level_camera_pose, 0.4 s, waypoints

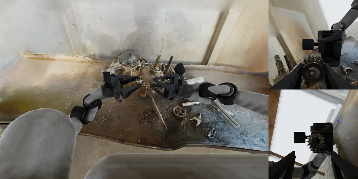R 78 344 368, -97 -17 17, -10 93 37, 56. L 12 343 373, 96 -25 14, 23 38 -90, 34. Base. Camera 550, 0 72 70, 100 0 0
R520586342403483517490593537056 L503586343596475514523538410034 B500500500

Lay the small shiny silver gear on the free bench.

R532589340401511491504582557058 L482594344598506521518532407000 B500500499
